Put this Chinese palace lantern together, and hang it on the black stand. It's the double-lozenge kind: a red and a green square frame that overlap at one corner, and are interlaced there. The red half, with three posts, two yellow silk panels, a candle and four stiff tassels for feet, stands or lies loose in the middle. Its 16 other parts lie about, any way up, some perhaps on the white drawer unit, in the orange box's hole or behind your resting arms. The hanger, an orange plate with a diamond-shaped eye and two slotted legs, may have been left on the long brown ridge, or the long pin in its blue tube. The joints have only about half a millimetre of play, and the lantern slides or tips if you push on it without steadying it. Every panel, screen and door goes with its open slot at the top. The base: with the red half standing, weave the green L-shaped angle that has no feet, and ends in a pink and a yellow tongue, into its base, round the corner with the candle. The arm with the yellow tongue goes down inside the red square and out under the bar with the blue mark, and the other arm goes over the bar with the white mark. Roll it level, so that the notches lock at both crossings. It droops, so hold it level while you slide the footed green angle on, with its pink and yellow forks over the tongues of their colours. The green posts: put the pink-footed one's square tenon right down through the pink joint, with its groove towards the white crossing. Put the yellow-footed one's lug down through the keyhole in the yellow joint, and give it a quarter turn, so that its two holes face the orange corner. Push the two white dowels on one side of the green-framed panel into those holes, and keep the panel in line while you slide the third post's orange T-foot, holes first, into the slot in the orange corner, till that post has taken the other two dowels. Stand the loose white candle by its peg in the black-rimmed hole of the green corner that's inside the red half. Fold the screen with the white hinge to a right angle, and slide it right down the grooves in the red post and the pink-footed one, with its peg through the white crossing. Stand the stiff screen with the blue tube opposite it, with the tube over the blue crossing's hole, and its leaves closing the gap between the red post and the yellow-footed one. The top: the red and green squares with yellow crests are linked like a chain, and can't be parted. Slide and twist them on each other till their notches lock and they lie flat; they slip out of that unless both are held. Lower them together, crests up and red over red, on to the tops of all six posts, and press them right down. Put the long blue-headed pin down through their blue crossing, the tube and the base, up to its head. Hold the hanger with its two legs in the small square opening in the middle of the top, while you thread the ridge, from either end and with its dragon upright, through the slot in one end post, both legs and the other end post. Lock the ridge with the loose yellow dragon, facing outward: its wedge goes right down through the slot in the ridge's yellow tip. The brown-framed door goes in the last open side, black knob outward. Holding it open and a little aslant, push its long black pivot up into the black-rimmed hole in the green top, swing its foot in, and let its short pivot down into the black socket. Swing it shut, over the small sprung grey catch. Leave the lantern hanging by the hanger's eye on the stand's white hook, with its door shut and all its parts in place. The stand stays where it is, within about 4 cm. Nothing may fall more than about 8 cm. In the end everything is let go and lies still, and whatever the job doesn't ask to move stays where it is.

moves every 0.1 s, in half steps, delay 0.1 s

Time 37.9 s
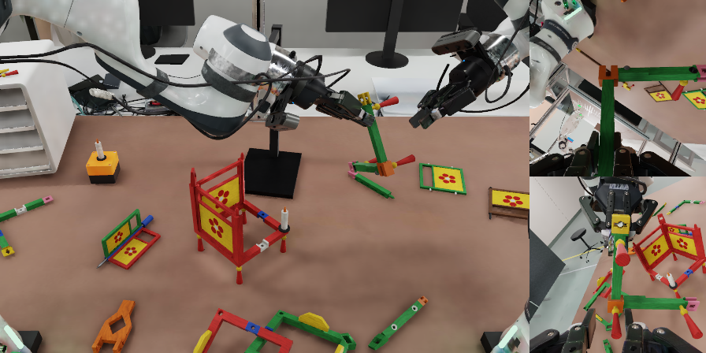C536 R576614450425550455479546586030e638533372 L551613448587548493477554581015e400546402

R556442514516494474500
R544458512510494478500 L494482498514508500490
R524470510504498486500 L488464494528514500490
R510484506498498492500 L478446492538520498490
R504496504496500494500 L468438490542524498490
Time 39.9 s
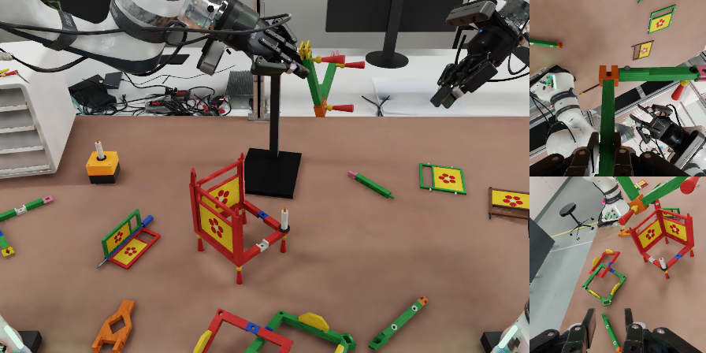C536 R584606452434562458482541589030e639534366 L518586448584554494531462587015e376534374

L414484512542534498490
L414490516542534498490
L414494518542534498490
L416498520542534498490
L416500520542534498490
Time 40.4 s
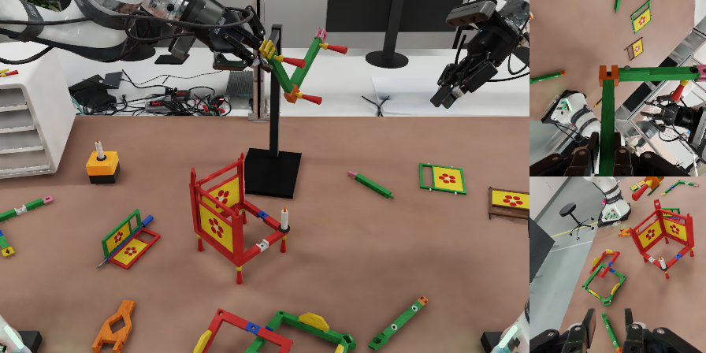C536 R584606452434562458482541589030e639534366 L502585452583556492546441566015e371533368

L418504522542536498490
L418506524542536498490
L420510528540536496490
L422514530540536496490
L424520532540538496490
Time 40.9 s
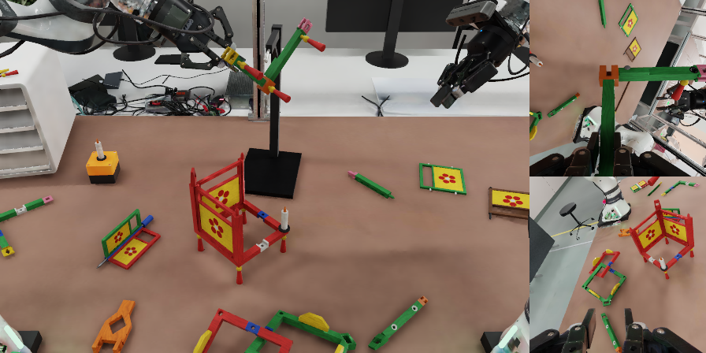C536 R584606452434562458481541589030e639534366 L487588457581558491557427537015e368533366

L426524534540538496490
L428528538540538496490
L432532542540540496490
L436538546538540496490
L442542550538540494490
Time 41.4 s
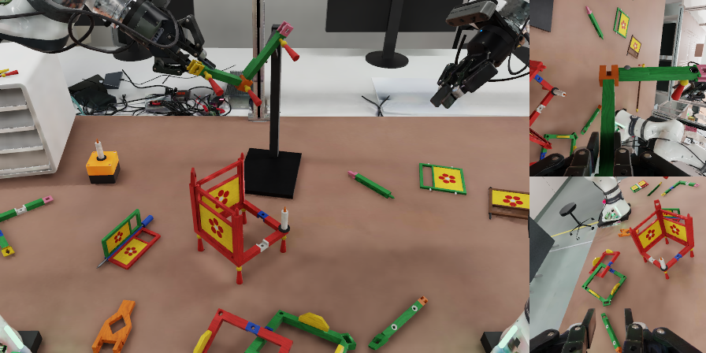C536 R584606452434562458481541589030e639534366 L471595464578561490562421503015e366533367

L464532540524530494490
L468536542524530496490
L466540546526534496490
L476528540522528496490
L472532548524530494490
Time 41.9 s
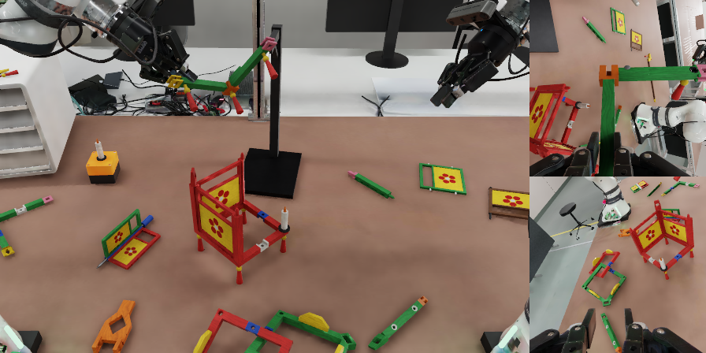C536 R584606452434563458481541589030e639534366 L461604470577563487559423476015e367533372

L470538556526532494490
L478528550522528494490
L476536556522530494490
L476542560524534494490
L482534554520530494490
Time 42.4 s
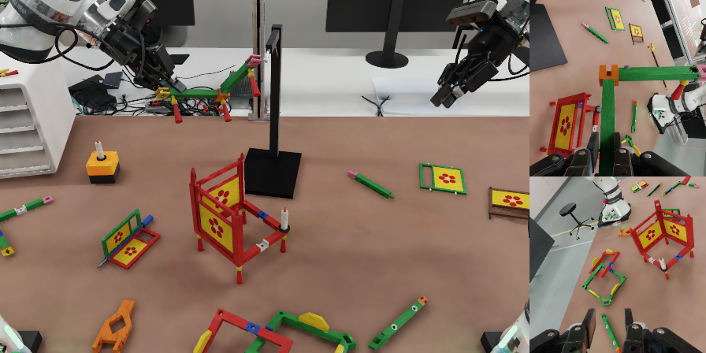C536 R584606452434562458481541589030e639534366 L454612476575564486553428455015e368533379

L482542558522532494490
L480550562524534494490
L486542556520530494490
L484548560522532494490
L484554564524534494490
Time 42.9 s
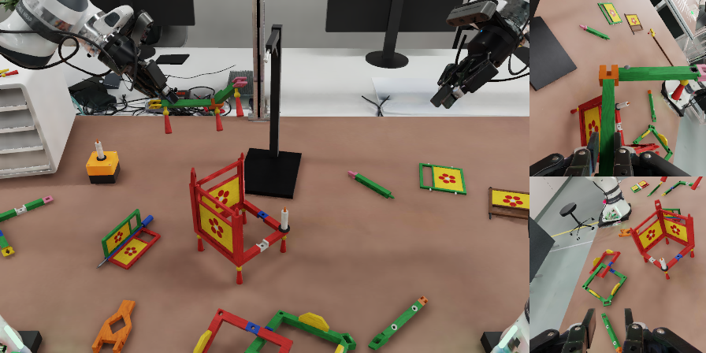C536 R584606451434562458481541589030e639534366 L448622484573566483543436436015e370535388

L488546556520530494490
L488554560520532494490
L488560562522534492490
L492550556520532492490
L492558560520532492490
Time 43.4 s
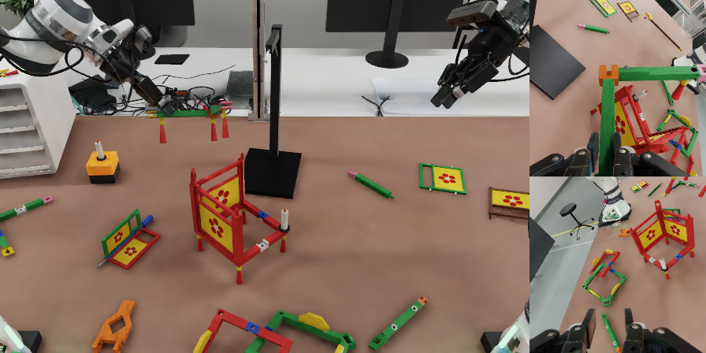C536 R584606451434562458481541589030e639534366 L444633491571568481530446421015e372537398

L492564564522536492490
L496550554518530494490
L496558558518532492490
L498566560520534492490
L500550550516528492490
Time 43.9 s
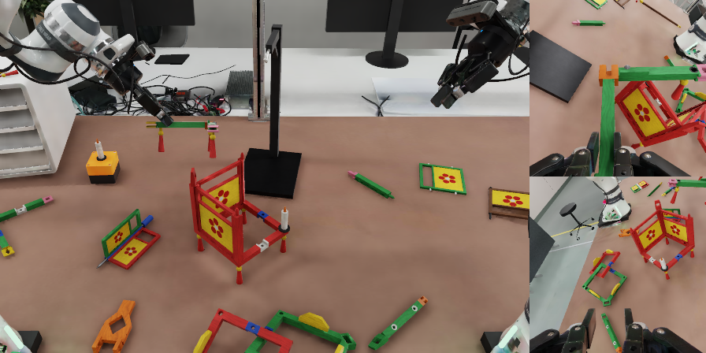C536 R584606451434562458481541589030e639534366 L441644498569569478514458411015e374542409

L502560552516530492490
L504566556520532492490
L506578560524538490490
L508588564526540490490
L510572556520532490490
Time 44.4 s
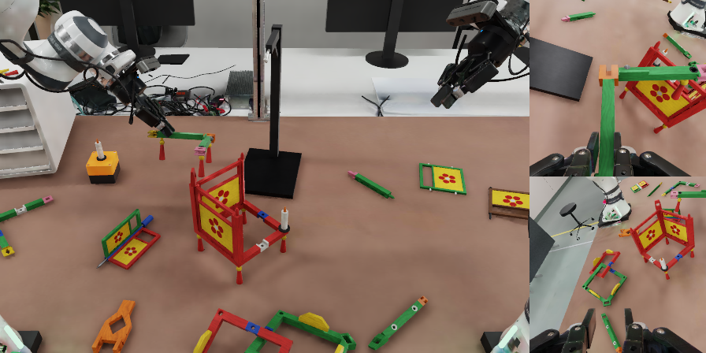C536 R584606451434562458481541589030e639534366 L439655504566570475495470405015e376548419

L514576556520534490490
L516576556522536490490
L516562550518530490490
L520562548518528490490
L520560544518526490490
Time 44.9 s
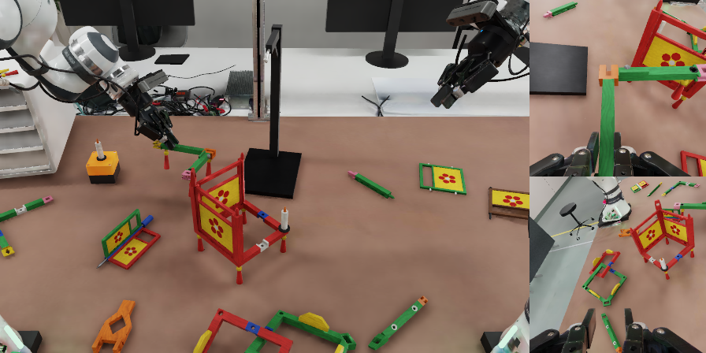C536 R584606451434562458481541589030e639534366 L439668510564571470475482405015e377556430

L518556540516526490490
L518548534514522490490
L516542530512520490490
L516536528510518492490
L514532526510516492490
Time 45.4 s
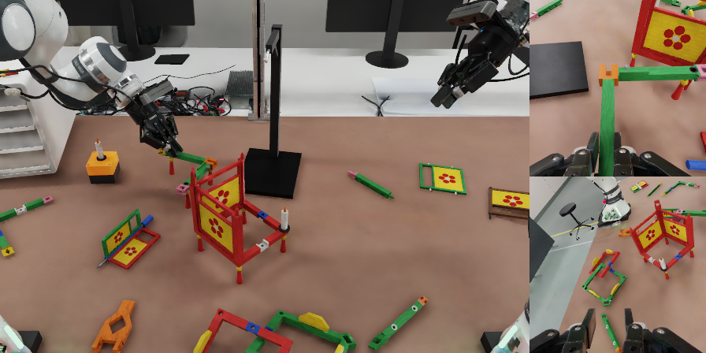C536 R584606452434562458481541589030e639534366 L440676514562572468462492408015e378563435

L514530524508516492490
L514528522508514492490
L514528522508514492490
L514528520508514492490
L514524520506510494490
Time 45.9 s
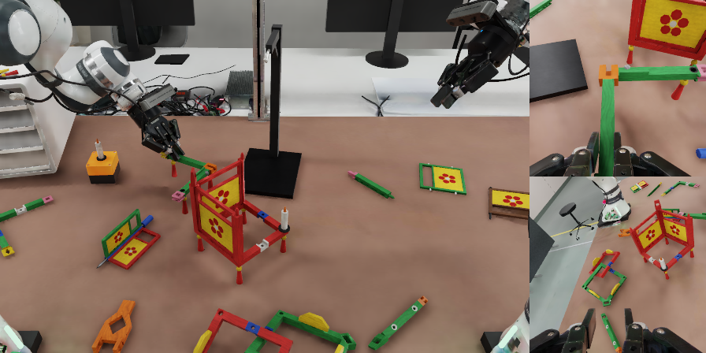C536 R584606452434562458481541589030e639534366 L441680515561572467455497411015e379566438

L514518518504506494490
L512514518502504496490
L512512516502504496490
L512510516
L512510514
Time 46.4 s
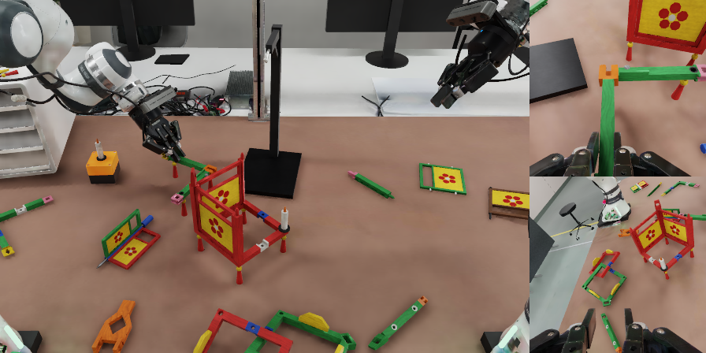C536 R584606452434562458481541589030e639534366 L441681516560572467453499412015e379567439

L510510512
L506510508
L502506506
hold
L500496498
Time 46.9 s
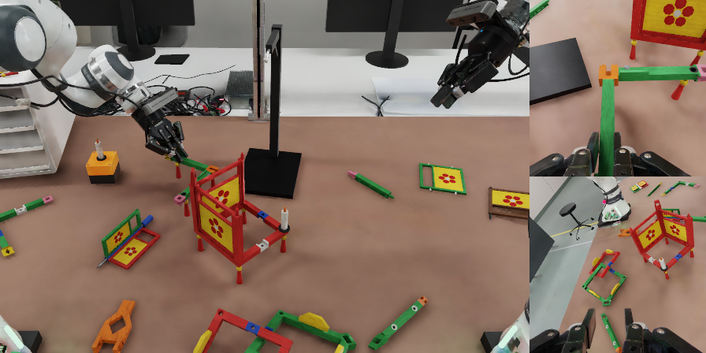C536 R584606452434562458481541589030e639534366 L442683518561572467452500412015e379570441

L500492494
L500492492
L498494492
L498494494
L498494494
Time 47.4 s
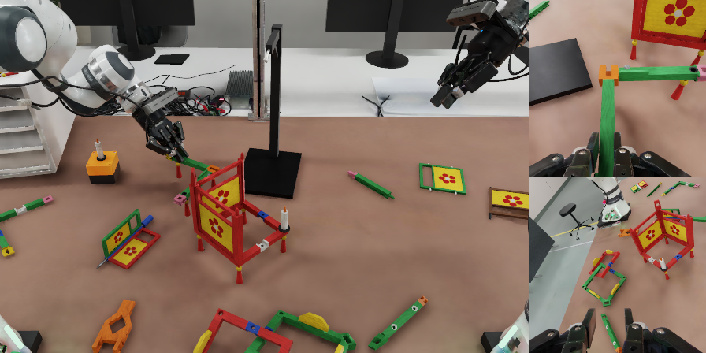C536 R584606452434562458481541589030e639534366 L443683518561571466451500413015e379570441

L498494496
L498496496
L498496496
L498498496
L496500496
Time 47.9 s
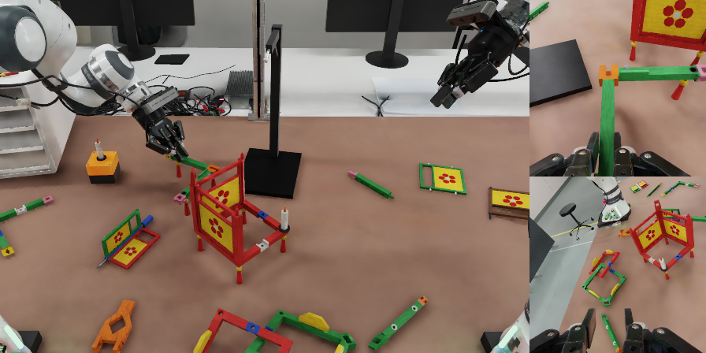C536 R584606452434562458481541589030e639534366 L443683518561571466451501413015e379570441

L496502496
L496502496
L498502496
L498502496
hold
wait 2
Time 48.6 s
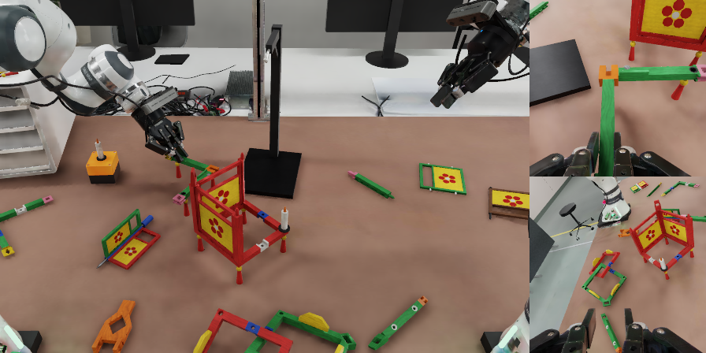C536 R584606452434562458481541589030e639534366 L442683517561571466451500413015e379570441

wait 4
L498510502
L498518504
L498520504
L500524506
L500528508500498498490
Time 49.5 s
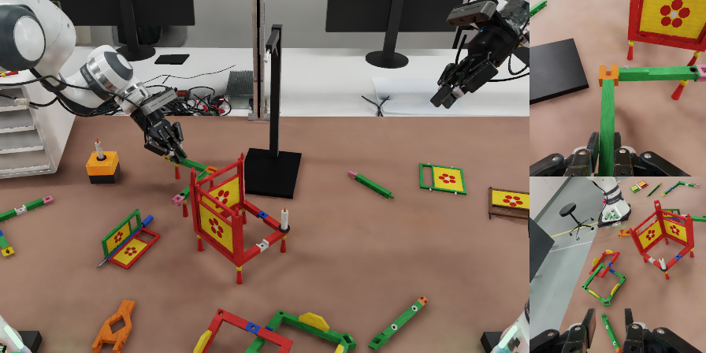C536 R584606452434562458481541589030e639534366 L442683516561571466451499413015e379570441

L502532510
L502530512
L504530514
L508530514
L508524514
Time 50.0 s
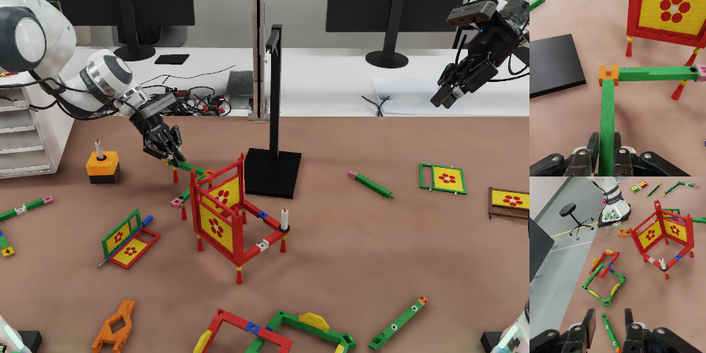C536 R584606452434562458481541589030e639534366 L441686516561571465452498412015e378570441

L510520514
L510516514504502496490
L510514516504502496490
L510514516504502496490
L510512514
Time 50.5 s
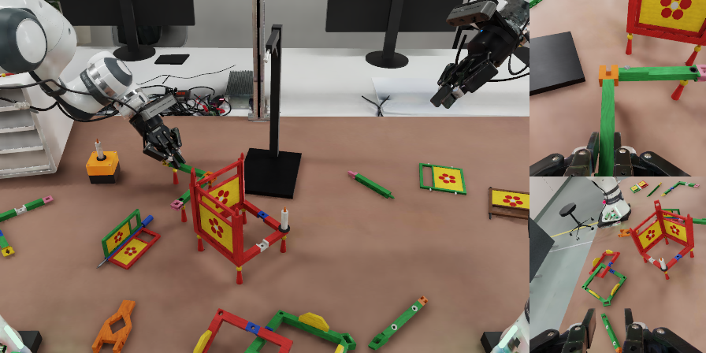C536 R584606452434562458481541589030e639534366 L440687516561571465452498412015e378571442

L512510514
L510504512
L508500510
L504500506
hold
